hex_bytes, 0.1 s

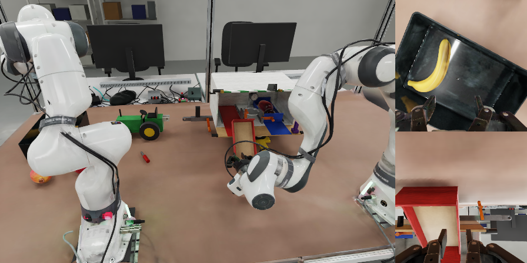R 186 636 816, -5 23 97, -100 3 -6, 29. L -728 534 1053, -1 100 1, 62 1 -78, 59. Camera 723, 0 53 85, 100 -1 0

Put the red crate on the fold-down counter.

7FD7FF81F7FC7FE806A6E8008008008008008004B1
